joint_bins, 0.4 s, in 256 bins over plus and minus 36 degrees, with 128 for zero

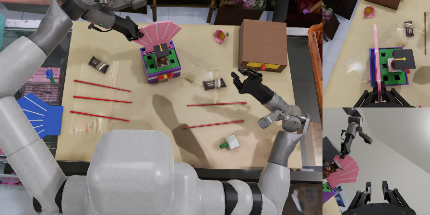R joints -9 31 24 -96 31 -54 60, 380 -272 234, 46 78 42, 25 -57 79, 22. L joints -116 31 116 -69 -81 36 -52, 539 42 199, 14 -64 -76, -96 -29 7, 5. Camera 2 -45 1040, 31 1 -95, 2 -100 -1

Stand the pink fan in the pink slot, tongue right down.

128 128 128 128 128 128 128 82 129 128 128 127 128 127 130 0
